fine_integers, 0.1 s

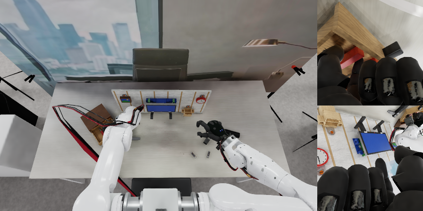R 358 -206 279, 5 85 -52, -99 -2 -14, 23, tips -18 -132 192, -8 -160 191, -19 -118 105, -9 -115 98, 5 -116 88. L 459 332 21, 27 20 -94, -60 80 0, 27, tips -20 137 200, -13 167 193, -13 122 113, 1 121 103, 13 122 91. Camera 22 -5 1233, 45 1 -89, -2 -100 -2
35829,-20579,27923,-16495,14851,7779,2317,-1776,-13172,19175,-788,-16016,19113,-1906,-11754,10456,-854,-11538,9835,474,-11624,8799,45933,33231,2109,-8899,26624,1555,2735,-1975,13736,19974,-1345,16705,19253,-1294,12178,11326,135,12098,10281,1331,12197,9050

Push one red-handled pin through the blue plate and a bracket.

35836,-20577,27923,-16498,14851,7777,2487,-1735,-13175,19166,-761,-15964,19081,-1910,-11756,10453,-854,-11538,9834,473,-11624,8798,45911,33222,2109,-8907,26623,1547,2630,-1941,13729,19974,-1341,16698,19249,-1297,12179,11322,121,12105,10265,1323,12203,9040
